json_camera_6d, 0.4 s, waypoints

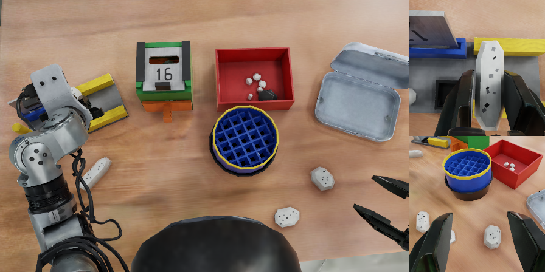R 251 89 527, -72 -44 53, 64 -72 28, 49. L -245 -62 670, -22 -36 91, 91 -41 6, 24. Camera 689, 0 -25 -97
{"right": {"position": [0.251, 0.089, 0.527], "rotation": [-0.256, -0.539, -0.802, 0.642, -0.715, 0.276], "gripper": 0.049}, "left": {"position": [-0.245, -0.062, 0.670], "rotation": [-0.348, -0.841, -0.414, 0.912, -0.407, 0.061], "gripper": 0.024}}

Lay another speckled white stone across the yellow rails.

{"right": {"position": [0.251, 0.089, 0.527], "rotation": [-0.256, -0.539, -0.803, 0.642, -0.716, 0.276], "gripper": 0.050}, "left": {"position": [-0.244, -0.074, 0.667], "rotation": [-0.336, -0.845, -0.416, 0.915, -0.398, 0.071], "gripper": 0.000}}
